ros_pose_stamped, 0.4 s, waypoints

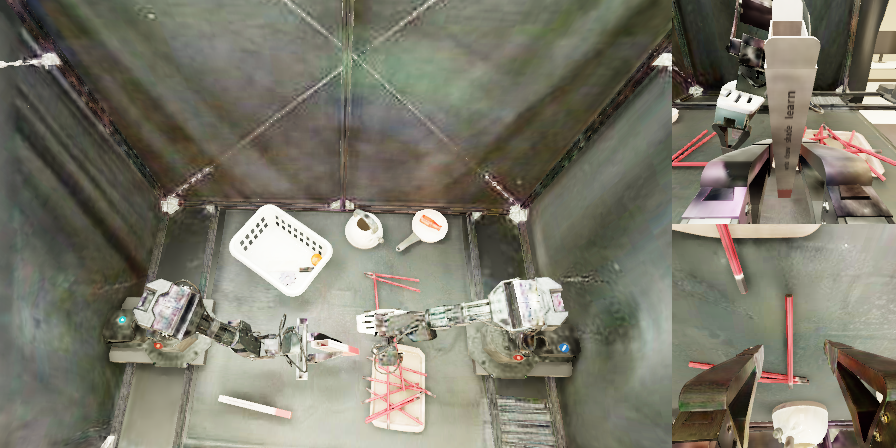R 52 -118 59, 28 3 -96, -9 100 0, 48. L -51 3 141, 5 -100 -6, -100 -5 -1, 16. Camera -224 2 1234, 44 1 -90, 3 -100 0
right_pose: {position: {x: 0.0518, y: -0.1180, z: 0.0591}, orientation: {x: -0.046, y: 0.989, z: 0.006, w: 0.142}}
right_gripper: {position: 0.0481}
left_pose: {position: {x: -0.0506, y: 0.0030, z: 0.1407}, orientation: {x: 0.524, y: -0.504, z: 0.499, w: 0.472}}
left_gripper: {position: 0.0157}

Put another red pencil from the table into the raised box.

right_pose: {position: {x: 0.0547, y: -0.1180, z: 0.0593}, orientation: {x: -0.043, y: 0.989, z: 0.003, w: 0.141}}
right_gripper: {position: 0.0483}
left_pose: {position: {x: -0.0506, y: 0.0030, z: 0.1407}, orientation: {x: 0.523, y: -0.499, z: 0.502, w: 0.474}}
left_gripper: {position: 0.0002}
